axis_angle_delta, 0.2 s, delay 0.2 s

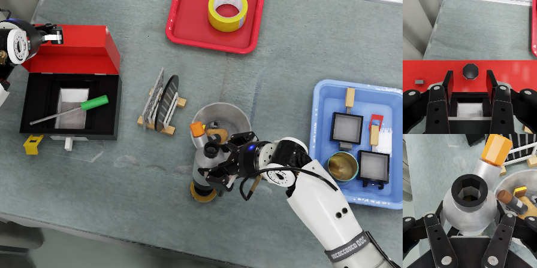R 381 -12 159, 4 71 -70, 93 -29 -24, 65. L 557 386 278, 64 12 -76, 19 -98 0, 43. Camera 156 -42 1052, 30 6 -95, 21 -98 0

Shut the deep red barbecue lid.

right position: -0.2 0.1 -1.2; rotation: -0.83 0.34 -0.44 0.2; gripper: 2.4
left position: 0.0 0.0 0.0; gripper: 4.4
